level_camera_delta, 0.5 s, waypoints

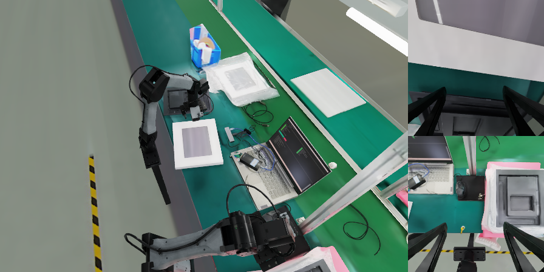R 183 761 165, 43 88 18, 36 1 -93, 98. L -68 1037 917, -1 100 0, -95 -1 -31, 98. Camera 1075, -1 81 59, 100 1 0

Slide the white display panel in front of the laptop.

L504515497500499500500
